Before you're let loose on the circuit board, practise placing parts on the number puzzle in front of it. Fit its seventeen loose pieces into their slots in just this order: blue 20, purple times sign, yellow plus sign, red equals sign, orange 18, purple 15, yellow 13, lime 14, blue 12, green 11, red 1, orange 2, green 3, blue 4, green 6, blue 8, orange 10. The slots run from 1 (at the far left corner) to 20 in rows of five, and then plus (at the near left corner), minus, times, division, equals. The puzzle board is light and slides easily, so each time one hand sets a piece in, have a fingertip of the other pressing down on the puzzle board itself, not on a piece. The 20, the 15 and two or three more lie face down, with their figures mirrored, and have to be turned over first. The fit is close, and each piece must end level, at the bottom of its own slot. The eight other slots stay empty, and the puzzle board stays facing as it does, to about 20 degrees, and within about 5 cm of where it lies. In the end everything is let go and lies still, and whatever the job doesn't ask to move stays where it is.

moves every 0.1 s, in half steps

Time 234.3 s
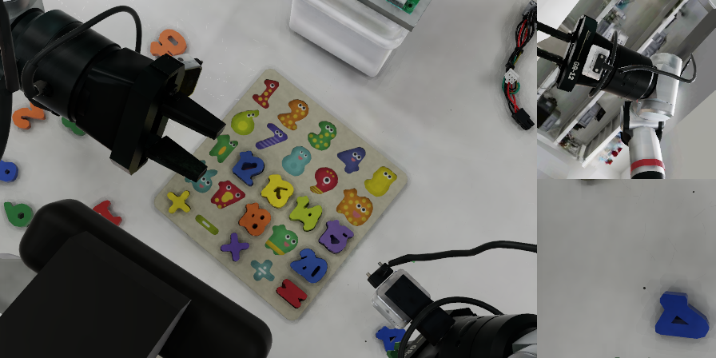C580 R535689231459591494568535564024e583606180 L487657281585500448536427558044e386623288

R401484508503498550490e489528505
R402474517507500552490e489530505
R406466524510502553490e487530506
R412460536511508552490e485532507
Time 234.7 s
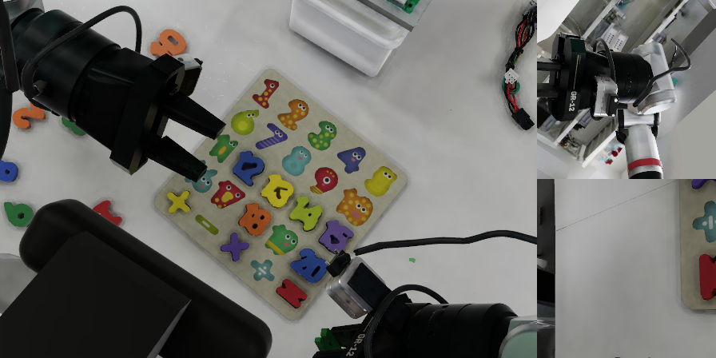C580 R515682235428569499551554567024e580612181 L487657281585500448536427558044e386623288

R421456543513512551490e484532508
R432452550514514548490e484532508
R445450556514518545490e483530506
R456452561517522542490e483530506
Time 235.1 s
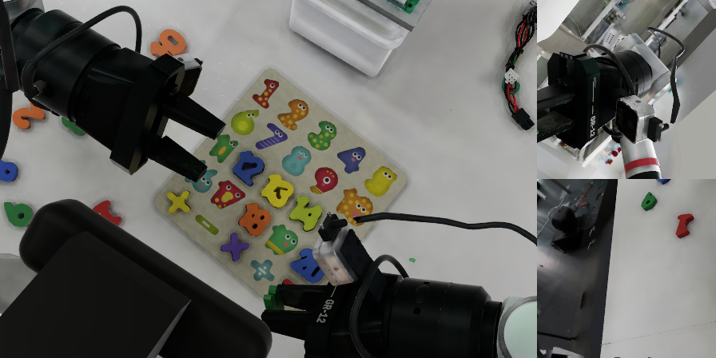C580 R501670247409539515538561570024e577618183 L487657281585500448536427558044e386623288

R468456562514524538490e483528506
R480462562511526533490e483526506
R490468563511526529490e483524506
R497474559509526525490e484524505
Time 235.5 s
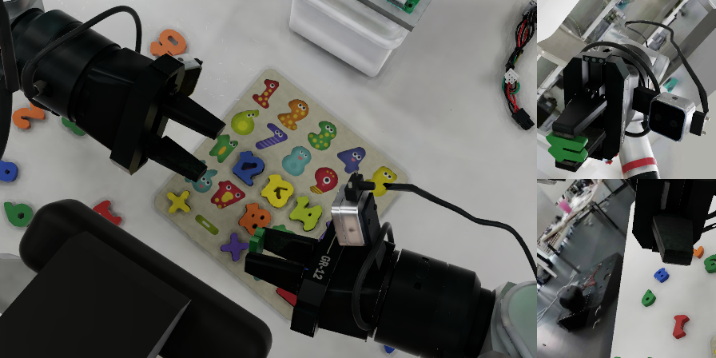C580 R498661260407515534536562570024e574623184 L487657281585500448536427558044e386623288

R502482553507526522490e483520503
R507488545503522517490e485518502
R507494538503520512490e488516503
R509496532504518510490e490512504
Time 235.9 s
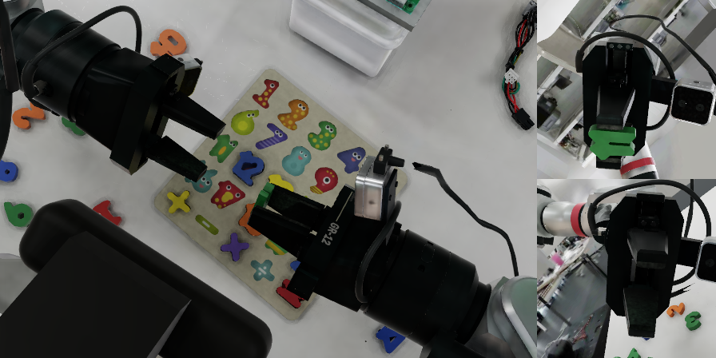C580 R499658270413502549539563567024e572626185 L487657281585500448536427558044e386623288

R507500522500512507490e492510503
R503504512498506504490e494506501
R502504503e497504499
R501504502
